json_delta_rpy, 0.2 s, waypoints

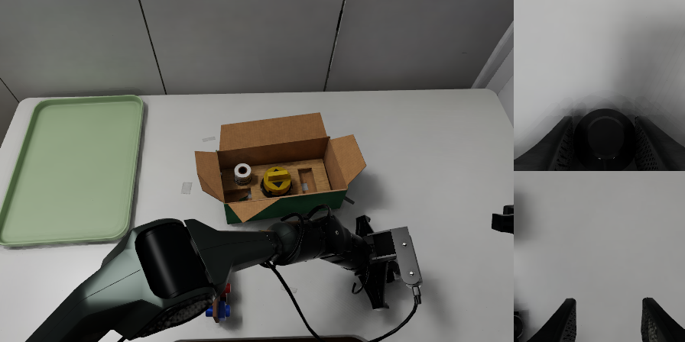R 220 -389 215, 58 -4 -82, -7 -100 1, 36. L 207 -258 12, 1 -71 -70, -100 -1 0, 32. Camera -1 -2 698, 53 -1 -85, -2 -100 0

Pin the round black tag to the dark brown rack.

{"right": {"position": {"x": -0.2, "y": 0.1, "z": 0.1}, "rotation": {"roll": 0.1, "pitch": 0.0, "yaw": 0.0}, "grip": 0.35}, "left": {"position": {"x": 2.1, "y": 0.1, "z": 0.2}, "rotation": {"roll": -0.2, "pitch": -0.1, "yaw": 0.8}, "grip": 0.21}}
